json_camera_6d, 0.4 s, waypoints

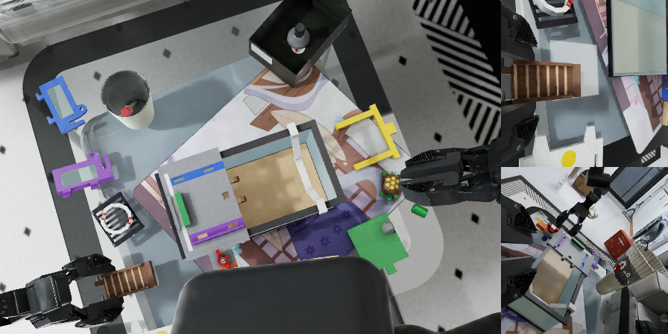R 228 18 893, -88 10 46, 29 -65 70, 16. L -248 216 1141, 66 -5 75, 30 93 -21, 48. Camera 1174, 0 -21 -98
{"right": {"position": [0.228, 0.018, 0.893], "rotation": [-0.371, -0.753, -0.543, 0.290, -0.649, 0.703], "gripper": 0.016}, "left": {"position": [-0.248, 0.216, 1.141], "rotation": [0.686, -0.360, -0.632, 0.297, 0.932, -0.208], "gripper": 0.048}}

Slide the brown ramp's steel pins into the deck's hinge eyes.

{"right": {"position": [0.228, 0.018, 0.893], "rotation": [-0.370, -0.754, -0.543, 0.289, -0.649, 0.704], "gripper": 0.016}, "left": {"position": [-0.249, 0.212, 1.124], "rotation": [0.686, -0.361, -0.632, 0.299, 0.931, -0.208], "gripper": 0.003}}
